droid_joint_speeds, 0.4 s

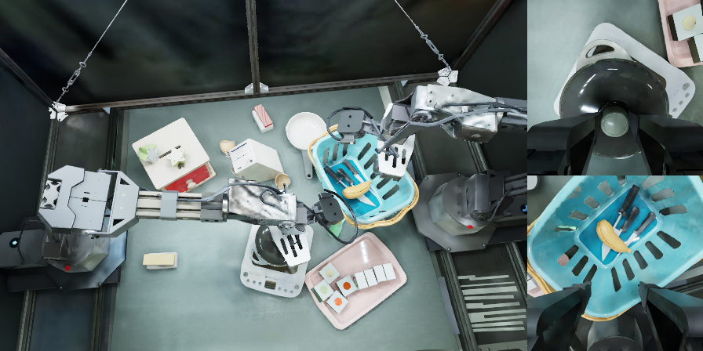R joints -20 -23 28 -1 84 2, 80 -251 203, 1 0 -100, 94 -35 1, 45. L joints -5 29 -21 0 80 -19, -46 -20 122, 0 -2 -100, -97 -23 0, 25. Camera -202 22 878, 38 -2 -93, -9 -100 -2

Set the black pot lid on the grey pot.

[0.00, 0.00, 0.00, 0.00, 0.00, 0.00, 0.29, -0.01, 0.00, 0.00, 0.01, 0.00, -0.01, 0.28]
